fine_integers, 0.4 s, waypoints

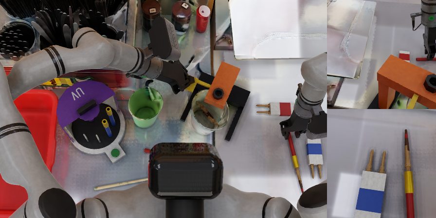R 271 -329 33, -20 -3 -98, -13 99 0, 25. L 367 -32 202, 10 -64 -76, -99 -14 -1, 0. Camera -62 38 1220, 33 0 -95, -1 -100 0
27095,-32930,3293,1946,-29320,234,2525,36706,-3199,20151,19542,-17040,7231,0

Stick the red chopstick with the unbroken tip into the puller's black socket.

26979,-32945,1087,1800,-29237,95,2624,36702,-3198,20152,19534,-17040,7237,0
